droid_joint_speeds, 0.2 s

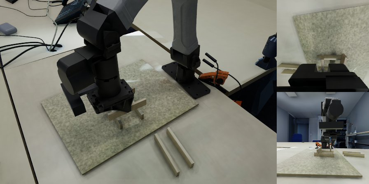R joints 13 102 73 -62 0 13, 261 73 60, -2 1 -100, 1 -100 -1, 6. Camera 428 440 496, -35 -64 -68, -87 49 -1

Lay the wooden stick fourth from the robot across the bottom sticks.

[0.00, 0.00, 0.00, -0.01, 0.00, 0.00, 1.00]
